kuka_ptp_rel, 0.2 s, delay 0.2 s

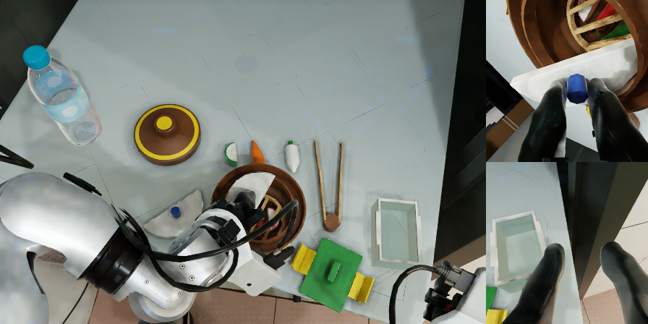R joints 38 -55 -24 -44 74 27 -39, 230 -300 109, 82 -32 -47, -36 -93 0, 26. L joints -90 30 -100 -36 4 75 -33, 297 -9 110, 66 -21 -72, -43 68 -59, 15. Camera 88 -32 681, 43 5 -90, 11 -99 0

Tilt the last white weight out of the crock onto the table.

R: GRIP(25.9)
L: PTP_REL {A1 -4.62, A2 3.75, A3 2.56, A4 2.01, A5 -3.13, A6 -8.83, A7 -5.59}
L: GRIP(0.0)
